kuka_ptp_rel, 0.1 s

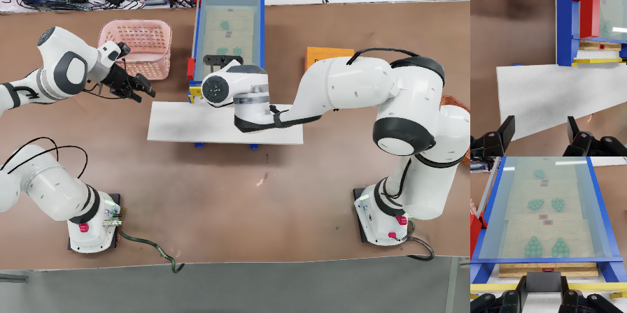R joints 73 17 -9 -109 -41 131 95, 380 30 248, 57 -4 -82, -6 -100 0, 41. L joints -48 -37 26 -161 -22 138 -5, 328 300 268, -3 -53 -85, -5 -85 53, 66. Camera -304 -4 1267, 38 1 -93, -2 -100 -1

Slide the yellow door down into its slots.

R: PTP_REL {A1 0.02, A2 0.26, A3 -0.06, A4 -0.16, A5 -0.19, A6 0.34, A7 0.32}
R: GRIP(1.0)
L: GRIP(65.4)
